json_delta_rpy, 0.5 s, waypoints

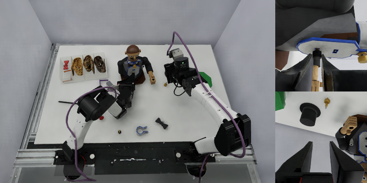R 381 -200 188, 79 10 -60, -25 95 -17, 37. L 435 16 96, 100 2 1, -1 1 100, 15. Camera -170 17 962, 50 -3 -87, -2 -100 3

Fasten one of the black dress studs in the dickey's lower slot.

{"right": {"position": {"x": 0.0, "y": 0.0, "z": 0.1}, "rotation": {"roll": -0.1, "pitch": -0.1, "yaw": 0.0}}, "left": {"position": {"x": 3.0, "y": -4.0, "z": -0.9}, "rotation": {"roll": 0.9, "pitch": -0.5, "yaw": -0.5}, "grip": 0.00}}
